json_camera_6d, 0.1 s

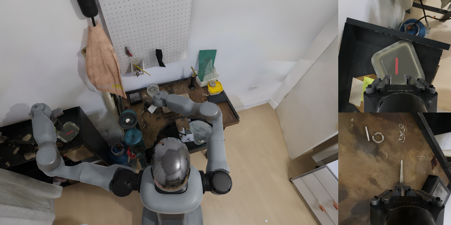R -191 -19 1437, -47 22 85, -72 -66 -23, 8. L -759 118 1321, -10 39 92, 57 78 -27, 32. Camera 1211, -1 -54 -84
{"right": {"position": [-0.191, -0.019, 1.437], "rotation": [-0.513, 0.720, -0.467, -0.715, -0.659, -0.231], "gripper": 0.008}, "left": {"position": [-0.759, 0.118, 1.321], "rotation": [0.817, -0.494, 0.299, 0.568, 0.778, -0.269], "gripper": 0.032}}

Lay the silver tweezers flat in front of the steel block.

{"right": {"position": [-0.188, -0.022, 1.438], "rotation": [-0.517, 0.720, -0.463, -0.715, -0.661, -0.230], "gripper": 0.000}, "left": {"position": [-0.759, 0.118, 1.321], "rotation": [0.817, -0.494, 0.298, 0.568, 0.778, -0.268], "gripper": 0.033}}
